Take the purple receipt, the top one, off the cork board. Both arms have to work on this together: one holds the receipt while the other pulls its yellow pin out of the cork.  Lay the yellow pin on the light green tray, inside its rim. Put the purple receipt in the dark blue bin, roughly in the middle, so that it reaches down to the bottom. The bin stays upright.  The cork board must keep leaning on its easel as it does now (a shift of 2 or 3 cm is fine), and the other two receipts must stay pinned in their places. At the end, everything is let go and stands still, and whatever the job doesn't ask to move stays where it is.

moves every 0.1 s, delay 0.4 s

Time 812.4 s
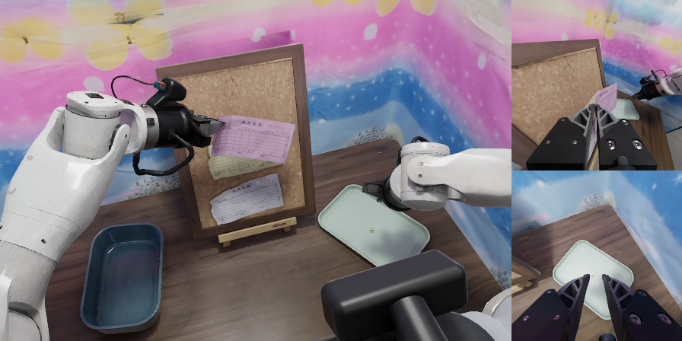C550 R576701392506588547599500487024e640617335 L484650396569550552567481429000e423633287

L479504462492500504500e496482471
L482504465492500502500e497487473
L485502469493499500500e498491477
L489502475495499499500e499495480
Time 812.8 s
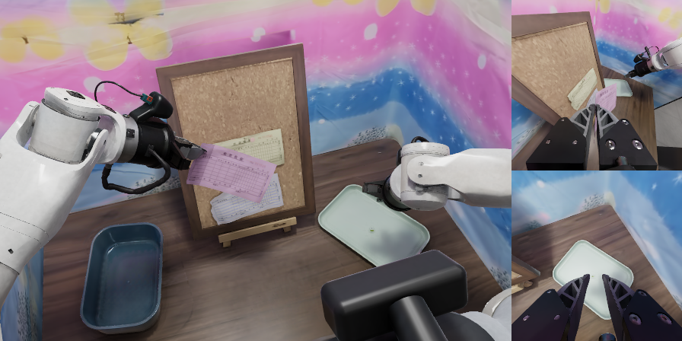C550 R576701392506588547599500487024e640617335 L476652380564565541566481427000e420620277

L494501481496500499500e499497485
L497501488e500498492
L499500495e500499496
hold
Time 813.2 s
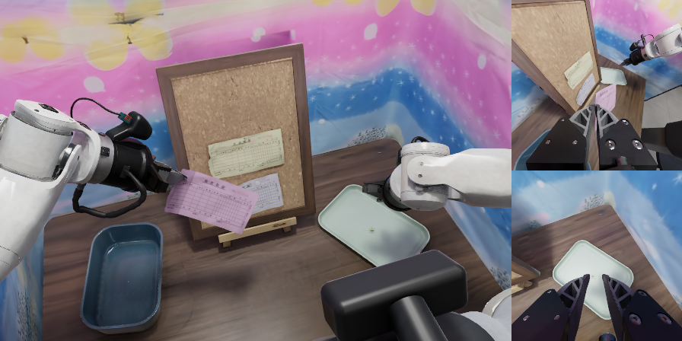C550 R576701392506588547599500487024e640617335 L469653367562570535567475430000e420615267

hold
hold
hold
L498504500500500502500e500500499
